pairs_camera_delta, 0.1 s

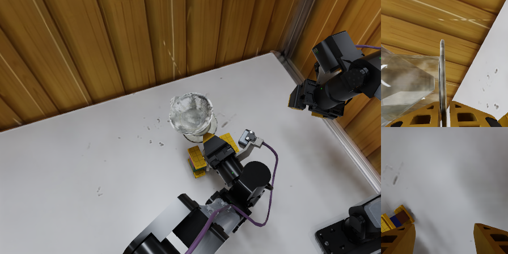R 296 -49 744, -15 23 96, 95 30 8, 49. L 46 28 735, -50 -73 47, 29 37 88, 4. Camera 803, 0 -52 -85

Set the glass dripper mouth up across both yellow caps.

R: position x=+0 y=+0 z=+0 rotation rx=-0.1 ry=+0.0 rz=+0.0 grip=+1 | L: position x=+34 y=+30 z=-5 rotation rx=-6.5 ry=-10.5 rz=+10.1 grip=-4
